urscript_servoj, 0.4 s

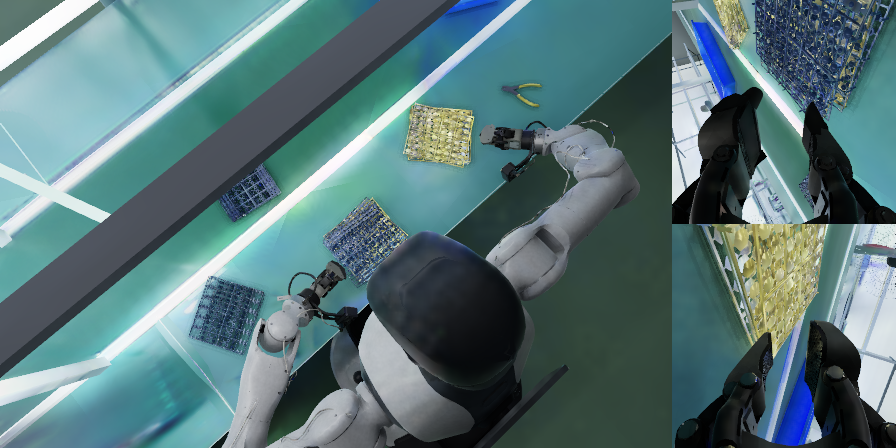R joints -85 -4 25 -56 -78 50 -62, 273 -569 72, 74 52 -42, 34 24 91, 25. L joints 65 -28 -37 -126 148 -18 29, 257 44 149, 9 -84 -54, -6 54 -84, 28. Camera 194 101 1394, 13 -11 -99, -66 -75 0
servoj([-1.4788, -0.0618, 0.4291, -0.9819, -1.3640, 0.8669, -1.0739]) # right
rq_move(202) # right
servoj([1.1267, -0.4876, -0.6408, -2.1908, 2.5825, -0.3141, 0.5069]) # left
rq_move(196) # left

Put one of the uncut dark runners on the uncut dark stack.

servoj([-1.5214, 0.1520, 0.3895, -1.1723, -1.3193, 0.8680, -1.0372]) # right
rq_move(200) # right
rq_move(199) # left
